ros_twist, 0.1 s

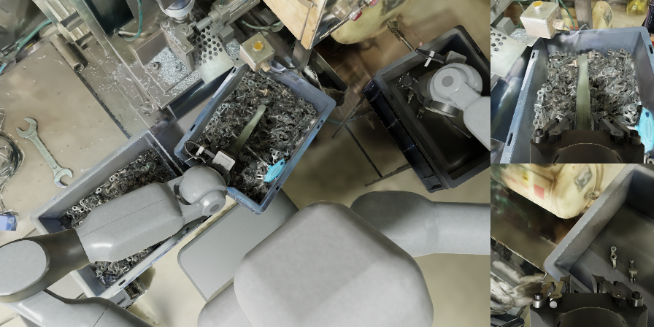R 187 -625 190, 30 -26 -92, -84 -53 -12, 34. L 341 -155 207, 30 -55 -78, -94 -33 -13, 25. Camera 127 -5 1252, 15 -12 -98, -63 -78 0

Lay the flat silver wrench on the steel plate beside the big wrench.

right_twist: {linear: {x: 0.091, y: 0.204, z: 0.016}, angular: {x: 0.05, y: 0.01, z: 0.44}}
right_gripper: {position: 0.035}
left_twist: {linear: {x: 0.109, y: 0.260, z: 0.003}, angular: {x: 0.00, y: 0.10, z: 0.43}}
left_gripper: {position: 0.000}
